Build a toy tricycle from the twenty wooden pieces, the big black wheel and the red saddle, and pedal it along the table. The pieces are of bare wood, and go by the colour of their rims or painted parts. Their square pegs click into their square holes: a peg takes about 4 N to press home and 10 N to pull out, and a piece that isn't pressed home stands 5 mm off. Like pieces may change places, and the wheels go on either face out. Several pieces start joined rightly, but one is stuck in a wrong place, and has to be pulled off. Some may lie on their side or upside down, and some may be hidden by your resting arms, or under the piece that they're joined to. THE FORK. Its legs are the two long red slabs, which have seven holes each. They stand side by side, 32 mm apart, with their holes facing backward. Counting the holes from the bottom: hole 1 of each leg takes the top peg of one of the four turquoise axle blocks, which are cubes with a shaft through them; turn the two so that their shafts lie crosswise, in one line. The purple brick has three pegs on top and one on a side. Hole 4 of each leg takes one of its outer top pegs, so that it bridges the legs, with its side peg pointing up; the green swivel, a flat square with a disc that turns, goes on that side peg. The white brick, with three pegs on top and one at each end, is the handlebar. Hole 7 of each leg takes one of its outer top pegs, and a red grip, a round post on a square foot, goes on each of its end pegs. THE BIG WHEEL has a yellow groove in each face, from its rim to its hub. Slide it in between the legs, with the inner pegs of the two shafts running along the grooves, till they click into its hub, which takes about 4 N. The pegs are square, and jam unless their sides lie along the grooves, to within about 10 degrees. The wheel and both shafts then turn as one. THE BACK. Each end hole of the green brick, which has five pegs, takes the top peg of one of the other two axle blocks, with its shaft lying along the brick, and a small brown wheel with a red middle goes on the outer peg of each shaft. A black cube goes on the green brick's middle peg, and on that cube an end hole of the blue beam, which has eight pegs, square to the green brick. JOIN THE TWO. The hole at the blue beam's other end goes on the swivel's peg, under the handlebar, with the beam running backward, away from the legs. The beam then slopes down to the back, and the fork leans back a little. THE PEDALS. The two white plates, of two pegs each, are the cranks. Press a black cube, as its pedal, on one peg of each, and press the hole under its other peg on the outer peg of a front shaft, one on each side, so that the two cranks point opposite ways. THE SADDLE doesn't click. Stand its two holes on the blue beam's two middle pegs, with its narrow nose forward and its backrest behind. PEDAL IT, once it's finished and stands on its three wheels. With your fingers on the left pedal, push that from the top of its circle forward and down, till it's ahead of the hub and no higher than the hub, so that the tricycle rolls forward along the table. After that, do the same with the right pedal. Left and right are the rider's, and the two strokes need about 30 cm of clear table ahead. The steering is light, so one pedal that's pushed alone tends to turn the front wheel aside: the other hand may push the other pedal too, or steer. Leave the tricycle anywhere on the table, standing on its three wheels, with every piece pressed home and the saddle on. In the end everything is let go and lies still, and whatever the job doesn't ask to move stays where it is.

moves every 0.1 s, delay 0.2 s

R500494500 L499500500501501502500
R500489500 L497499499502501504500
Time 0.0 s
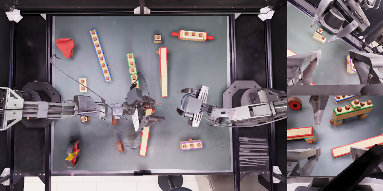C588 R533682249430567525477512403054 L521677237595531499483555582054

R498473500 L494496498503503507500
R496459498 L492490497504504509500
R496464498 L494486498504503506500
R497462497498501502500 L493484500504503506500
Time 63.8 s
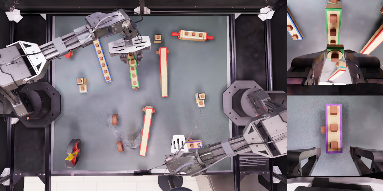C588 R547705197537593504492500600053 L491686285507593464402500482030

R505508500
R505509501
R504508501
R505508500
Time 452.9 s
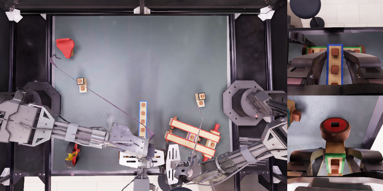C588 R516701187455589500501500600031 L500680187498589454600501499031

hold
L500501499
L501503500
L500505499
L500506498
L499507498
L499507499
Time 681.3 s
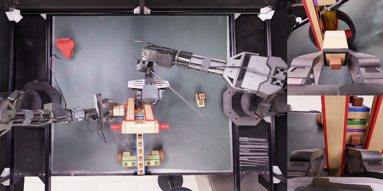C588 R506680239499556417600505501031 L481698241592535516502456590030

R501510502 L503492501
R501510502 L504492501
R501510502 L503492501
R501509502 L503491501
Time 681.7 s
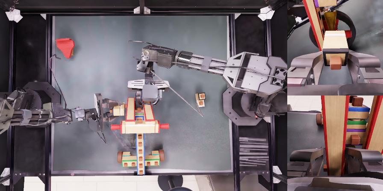C588 R506680239499556417600505501031 L481697241592536515502456590030

R501510502 L503490501
R500510502 L503491501
R500510502 L503491501
R501510502 L503492501
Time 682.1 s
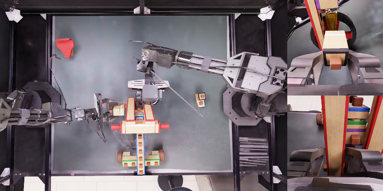C588 R506680239499556417600505502031 L481696241592536515502456590030

R500510502 L503491501
R500510502 L502492501
R501510502 L502494501
R500510502 L502495500
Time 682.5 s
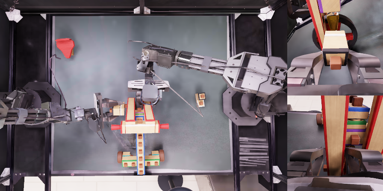C588 R506680239499556417600504502031 L481695241592536516502456590030

R500510502 L502496500
R500510502 L502496501
R500510502 L502496500
R500510502 L502496500
R500509502 L502496500
R500510502 L502496501
R500510502 L500499500496500499490
R500510502 L498503500492500499490
R500510502 L495507499489499499490
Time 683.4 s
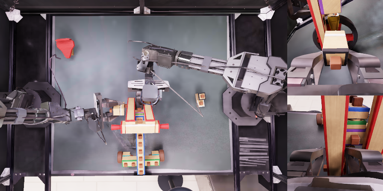C588 R506680239499556417600504502031 L481694241592536515502456590030

R500510502 L494510498489500499490
R500510502 L492514498489500500490
R500510503 L490516497490501501490
R500510502 L493513499494500503490
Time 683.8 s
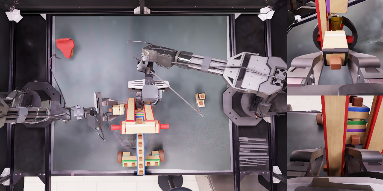C588 R506680238499556417600504502031 L481695241593534512499469595030

R501510503 L497508500498500503490
R501510503 L500505500
R501510503 L502502500
R502510503 L504500500
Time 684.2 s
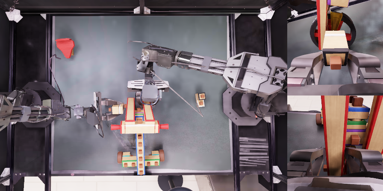C588 R506680238498556417600505501031 L480697241593535510499475597030

R501510503 L505498500
R501510503 L504497500
R501510502 L503496500
R501510503 L503496500
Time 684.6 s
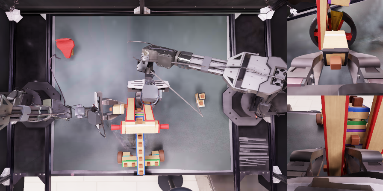C588 R506680238499556417600505502031 L481698241592537510500476597030

R501510503 L502495500
R501510503 L503494500
R501510503 L503492501
R500510503 L503492501
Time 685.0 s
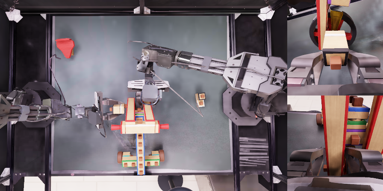C588 R506680238499556417600505502031 L481697241592538509500476597030

R501510503 L503493501
R501510503 L502493501
R501510503 L503493500
R500510503 L503492500
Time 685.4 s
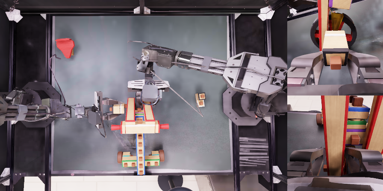C588 R506680238499556417600505502031 L481696241592538509500476597030

R500510502 L503493500
R500509503 L502493500
R500510503 L502494501
R501510502 L502495501
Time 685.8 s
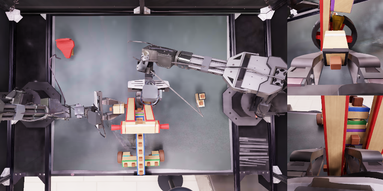C588 R506680238499556417600505502031 L481695241592538509500476597030

R500510503 L502495500
R500510503 L502496500
R500510503 L502496500
R500510503 L502496500
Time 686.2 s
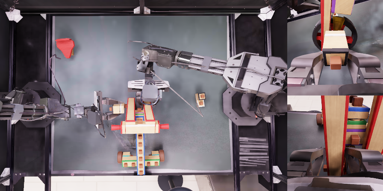C588 R506680238499556417600504502031 L481694241592538509500476597030

R500510503 L502497500
R500510502 L502496500
R500510503 L502497500
R500510503 L502497500
R500510503 L500501500504501499490
R500510503 L498505500508501499490
R500510502 L495509500510501499490
R500509502 L493513500511500500490
R500510502 L491516500512500502490
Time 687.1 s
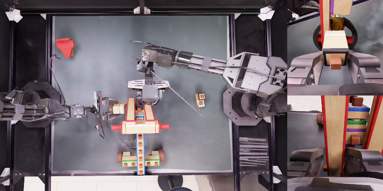C588 R506680238499556417600504502031 L481694242593536510501472596030

R500510503 L489518500512500503490
R500510502 L493514499507501503490
R501510502 L496510498503501503490
R501510503 L498507498502501503490
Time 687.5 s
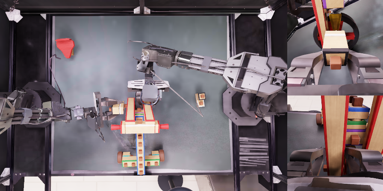C588 R506680239499556417600505501031 L481696242593533515499459591030

R501510502 L500505498
R502510502 L502504499
R501510502 L503502498
R502510503 L502501498
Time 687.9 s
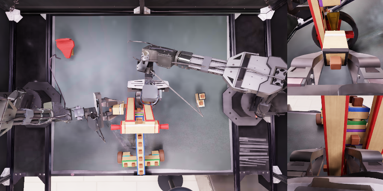C588 R506680239498556417600505501031 L481697242593533516500456590030

R502510503 L501500498
R502510503 L499499499
R501510502 L500498499
R501510502 L499497499
